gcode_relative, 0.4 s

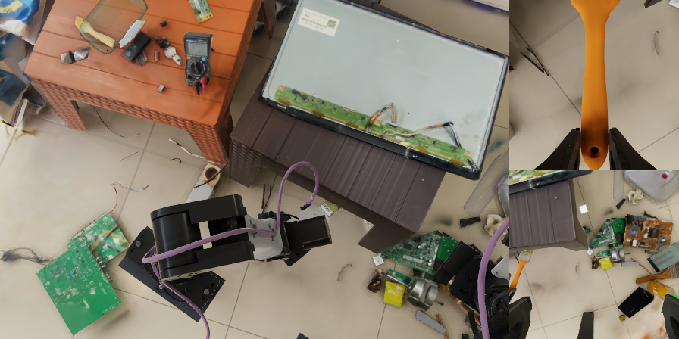R 271 -244 276, 45 0 -89, -1 -100 -1, 90. L 204 29 -74, 25 -9 -96, -31 -95 1, 19. Camera 53 29 1021, 21 14 -97, 56 -83 0

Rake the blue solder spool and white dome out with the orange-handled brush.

T2 G91 G1 X28.6 Y-12.3 Z56.4 A-5.3 B-12.9 C0.4 S14.8
